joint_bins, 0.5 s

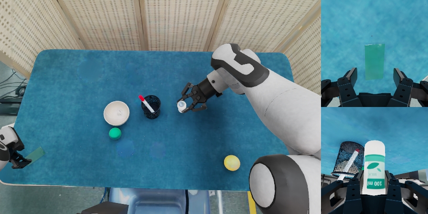R joints -5 39 11 -95 39 99 -10, 548 -43 119, -46 67 -59, -79 -61 -9, 34. L joints 1 10 50 -151 -18 156 63, 253 596 69, 0 0 -100, -66 -75 0, 62. Camera 244 6 876, 35 6 -93, 14 -99 -1

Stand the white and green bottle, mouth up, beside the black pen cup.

126 145 128 138 132 125 128 1 128 128 128 128 128 128 128 187
